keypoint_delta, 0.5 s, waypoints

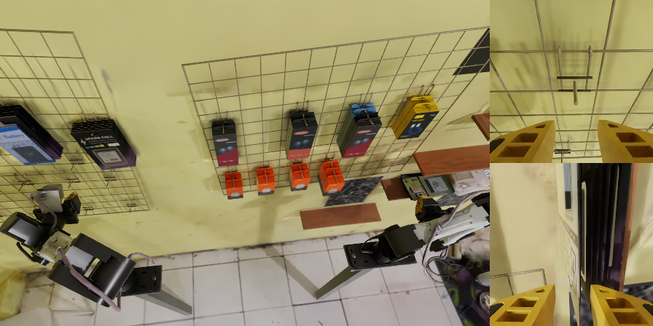R 686 1084 479, -3 16 99, 1 99 -16, 24. L -574 804 381, -14 34 93, 99 11 11, 30. Camera 1144, -2 85 52, 100 2 0

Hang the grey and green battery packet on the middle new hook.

R499502507503496501501505499 L502492498505497502496492503
